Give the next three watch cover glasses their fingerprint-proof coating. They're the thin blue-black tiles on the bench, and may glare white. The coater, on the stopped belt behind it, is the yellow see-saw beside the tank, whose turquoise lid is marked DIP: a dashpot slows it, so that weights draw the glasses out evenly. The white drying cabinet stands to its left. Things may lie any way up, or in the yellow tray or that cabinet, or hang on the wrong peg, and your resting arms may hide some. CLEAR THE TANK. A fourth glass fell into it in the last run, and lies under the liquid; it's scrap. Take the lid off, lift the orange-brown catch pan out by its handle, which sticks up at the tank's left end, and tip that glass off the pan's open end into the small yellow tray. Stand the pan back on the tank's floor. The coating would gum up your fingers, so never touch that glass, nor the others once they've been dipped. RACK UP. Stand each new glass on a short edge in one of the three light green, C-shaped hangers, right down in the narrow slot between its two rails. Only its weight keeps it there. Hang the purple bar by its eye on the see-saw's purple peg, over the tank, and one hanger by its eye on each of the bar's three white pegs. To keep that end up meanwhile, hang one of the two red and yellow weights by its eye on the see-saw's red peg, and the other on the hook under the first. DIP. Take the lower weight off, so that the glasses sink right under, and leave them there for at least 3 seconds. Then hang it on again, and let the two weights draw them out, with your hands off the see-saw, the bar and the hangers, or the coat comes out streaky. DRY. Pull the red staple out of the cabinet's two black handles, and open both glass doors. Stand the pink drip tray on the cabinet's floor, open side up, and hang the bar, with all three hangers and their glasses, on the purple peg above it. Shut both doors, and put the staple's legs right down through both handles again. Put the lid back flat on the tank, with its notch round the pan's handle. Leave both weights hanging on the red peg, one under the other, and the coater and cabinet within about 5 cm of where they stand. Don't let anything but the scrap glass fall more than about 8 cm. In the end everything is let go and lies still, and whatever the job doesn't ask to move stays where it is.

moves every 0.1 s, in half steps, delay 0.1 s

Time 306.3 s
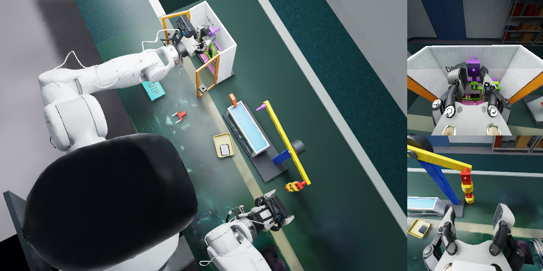C576 R566751260580534550553501415090e548668189 L503748411587503549549500413026e386722345

L502504501
L500506500
L501506498
hold
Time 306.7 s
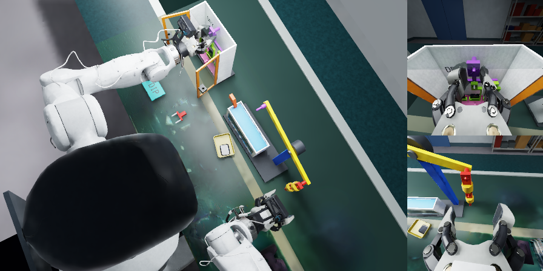C576 R566751260580534550553501415090e548668189 L503749412587503549549501413026e387722346

hold
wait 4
L498500499500500500520
L500500500500500500520
L500500500500500500517
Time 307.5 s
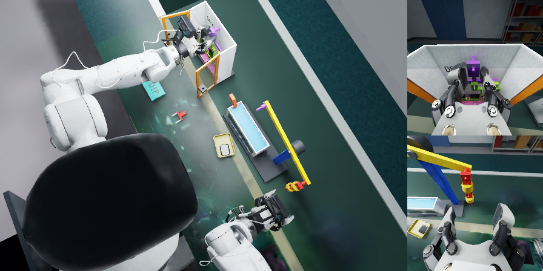C576 R566751260580534550553501415090e548668189 L503749411587503549549500413035e387722345

hold
hold
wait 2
L474502484
L450500470
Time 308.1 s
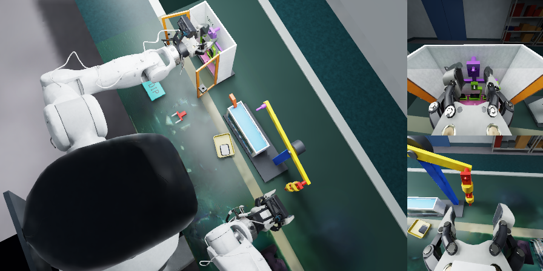C576 R566751260580534550553501415090e548668189 L502749411587503549549500413045e386722345

L436506462498500504463
L436508462498500504463
L436508462498500504476
L435516464496500509494
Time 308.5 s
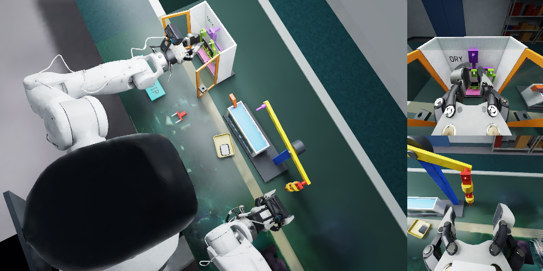C576 R566751260580534550553501415090e548668189 L491749404587504549549500413011e376717340

L435522464494500513500
L437522465493500515500
L458516476495500511500
L468516468496500509500
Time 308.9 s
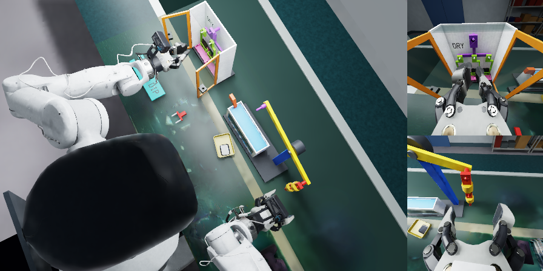C576 R566751260580534550553501415090e548668189 L479752397587512548548501412008e367709335

L467520452494498508500
L461526441492498512500
L486522434496500509500
L509516432
